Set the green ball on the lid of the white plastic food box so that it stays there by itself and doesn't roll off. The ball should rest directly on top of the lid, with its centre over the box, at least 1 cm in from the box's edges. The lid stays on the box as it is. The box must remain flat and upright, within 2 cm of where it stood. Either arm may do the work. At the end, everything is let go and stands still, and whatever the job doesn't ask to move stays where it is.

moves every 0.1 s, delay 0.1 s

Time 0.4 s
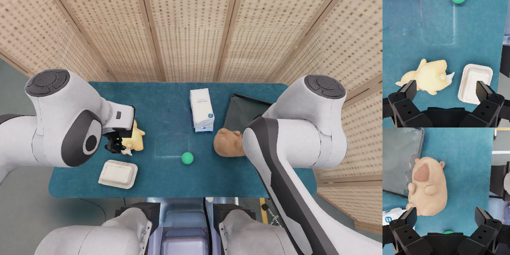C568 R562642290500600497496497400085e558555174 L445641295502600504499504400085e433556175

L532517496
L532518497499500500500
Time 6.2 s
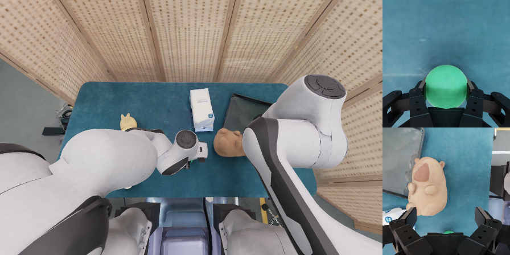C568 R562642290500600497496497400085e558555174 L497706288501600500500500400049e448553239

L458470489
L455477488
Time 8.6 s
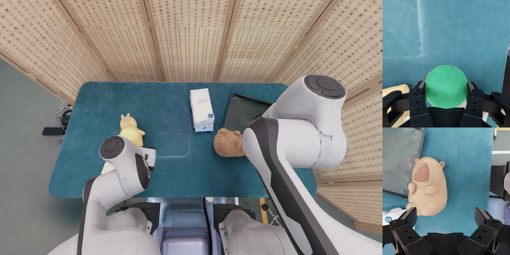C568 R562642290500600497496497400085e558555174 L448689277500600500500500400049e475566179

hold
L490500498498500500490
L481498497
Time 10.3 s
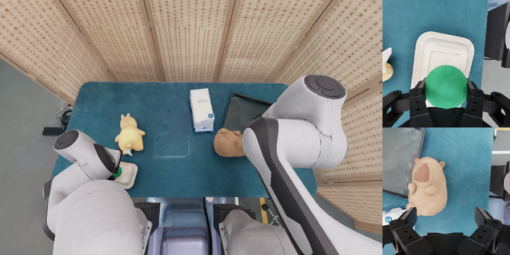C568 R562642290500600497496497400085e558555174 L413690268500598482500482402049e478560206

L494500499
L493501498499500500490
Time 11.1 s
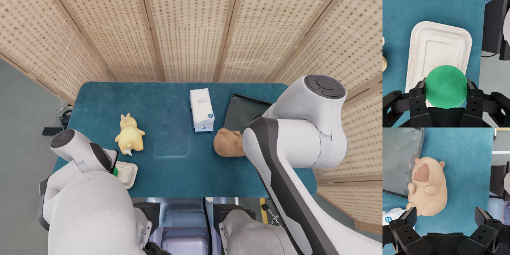C568 R562642290500600497496497400085e558555174 L409691267500598480499480402049e477559211

L501503501
L503506501
L502506501
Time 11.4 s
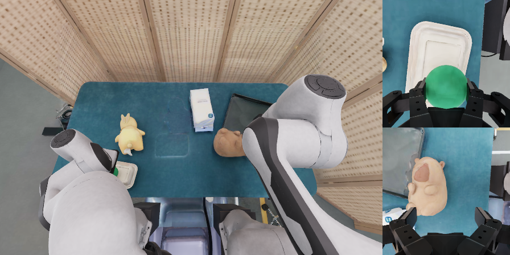C568 R562642290500600497496497400085e558555174 L410692267500598480499480402049e476559212

L501506501
L500506501
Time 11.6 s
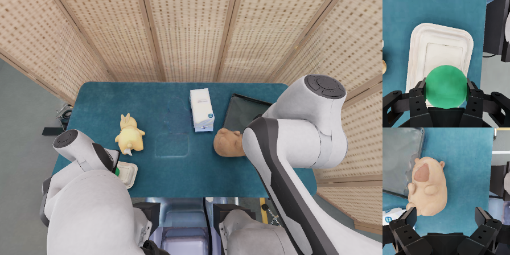C568 R562642290500600497496497400085e558555174 L410693267500598480499480402049e475558213

L501505501
L501504500
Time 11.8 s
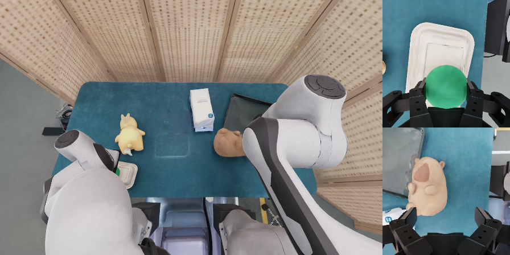C568 R562642290500600497496497400085e558555174 L411694268500598480499480402049e474558214

L500504500e503502506
L500506500e502501508
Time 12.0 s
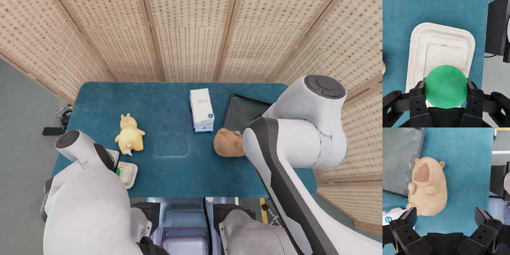C568 R562642290500600497496497400085e558555174 L411694268500598480499480402049e475558215

L499506500
L500500500
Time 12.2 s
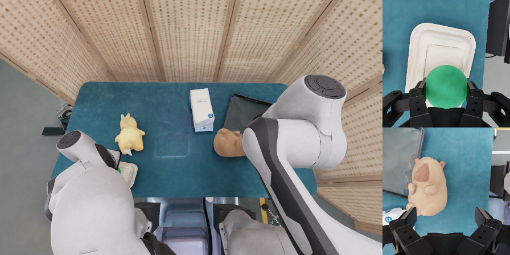C568 R562642290500600497496497400085e558555174 L411695268500598480499480402049e475558216

L500500500
L500499500
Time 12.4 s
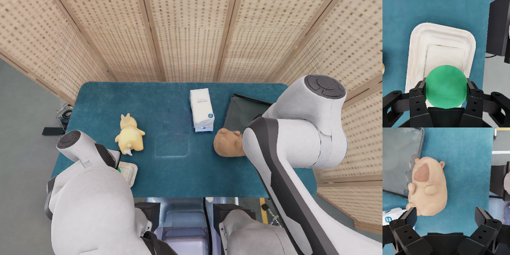C568 R562642290500600497496497400085e558555174 L411695268500598480499480402049e475558215

hold
hold
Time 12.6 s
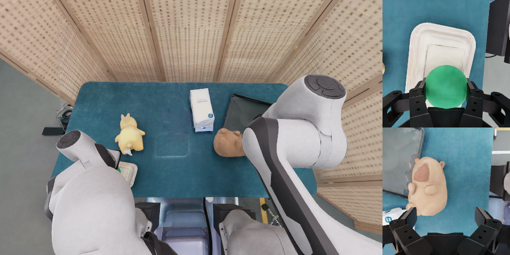C568 R562642290500600497496497400085e558555174 L411695268500598480499480402049e475558215

L500500500500500500536
L500499500500500500536
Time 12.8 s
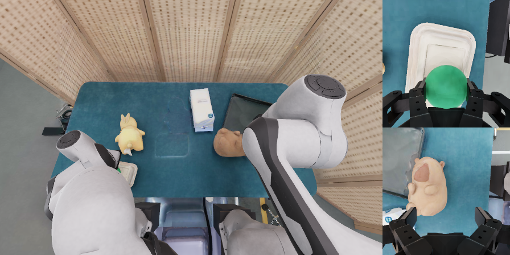C568 R562642290500600497496497400085e558555174 L411695268500598480499480402049e475558215

L500499500500500500536
L500499500500500500528
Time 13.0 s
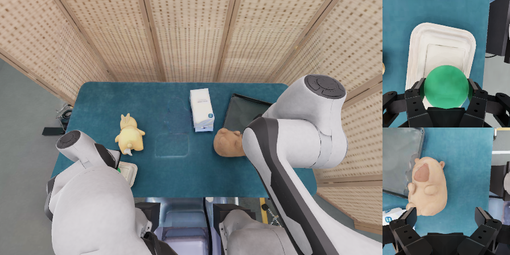C568 R562642290500600497496497400085e558555174 L411695268500598480499480402066e475558215

L501492501500500500519
L500486502500500500510e518511489
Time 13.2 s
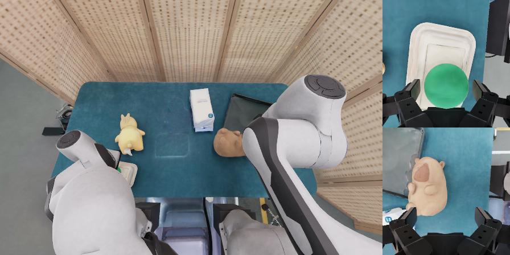C568 R562642290500600497496497400085e558555174 L411694268500598480499480402084e477559214

L500471505e527518479
L501463507
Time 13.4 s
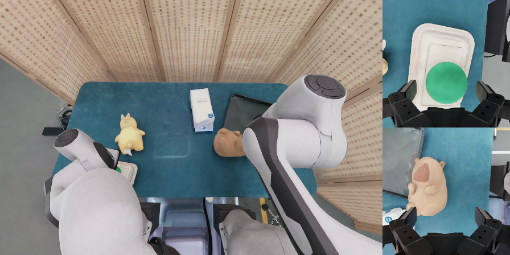C568 R562642290500600497496497400085e558555174 L410690269500598480499480402085e481562211

L501455509
L500455508
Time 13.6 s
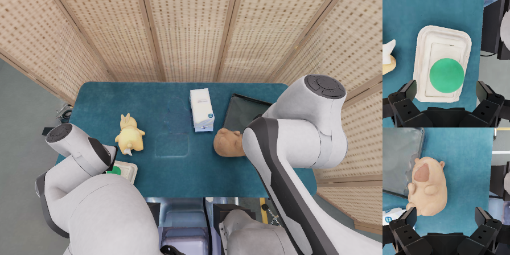C568 R562642290500600497496497400085e558555174 L411681271500598481499481402085e486566206

L499466505
L500477503
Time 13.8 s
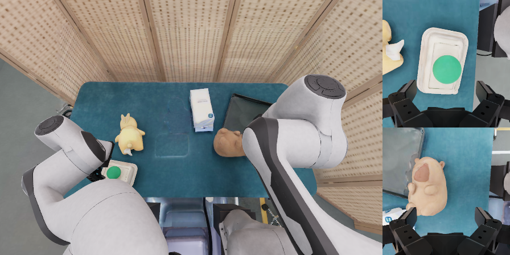C568 R562642290500600497496497400085e558555174 L411672272500598481499481402085e488568204

L500492501
L499497500
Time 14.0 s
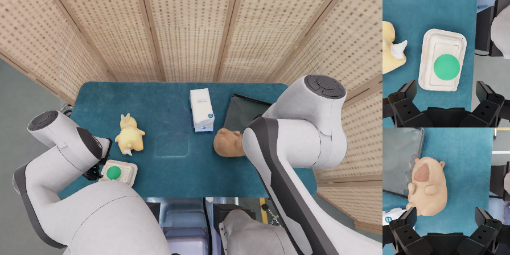C568 R562642290500600497496497400085e558555174 L411670273500598480499480402085e489569203

hold
hold
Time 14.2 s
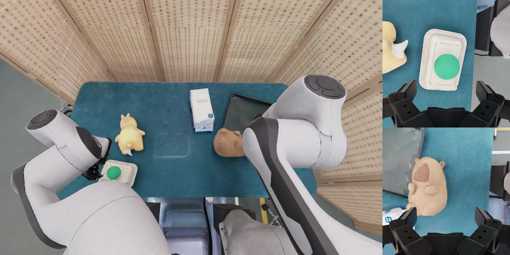C568 R562642290500600497496497400085e558555174 L411670273500598480499480402085e489569203

hold
hold
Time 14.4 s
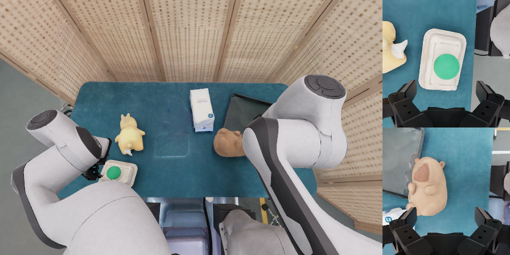C568 R562642290500600497496497400085e558555174 L411670273500598480499480402085e489569203

hold
hold
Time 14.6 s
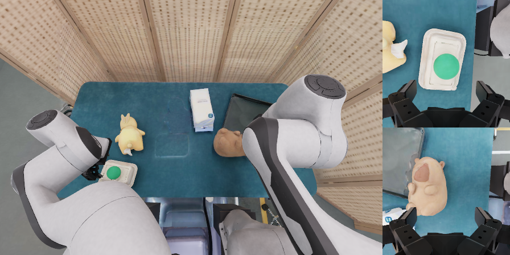C568 R562642290500600497496497400085e558555174 L411670273500598480499480402085e489569203

hold
hold
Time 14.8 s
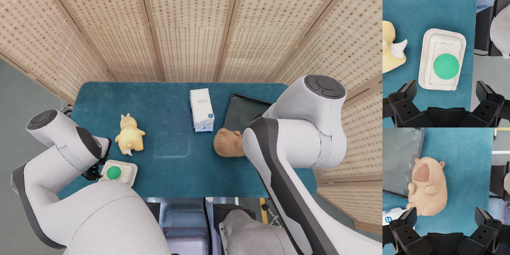C568 R562642290500600497496497400085e558555174 L411670273500598480499480402085e489569203

hold
hold
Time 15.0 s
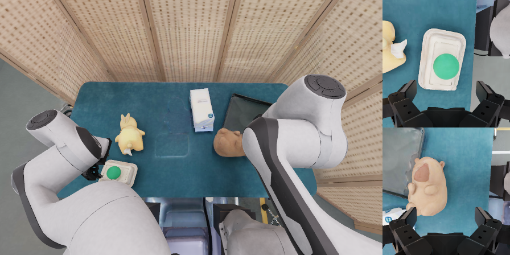C568 R562642290500600497496497400085e558555174 L411670273500598480499480402085e489569203

hold
hold
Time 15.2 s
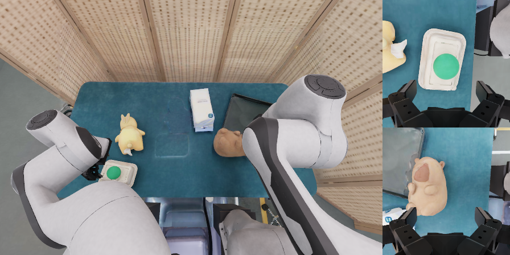C568 R562642290500600497496497400085e558555174 L411670273500598480499480402085e489569203

done
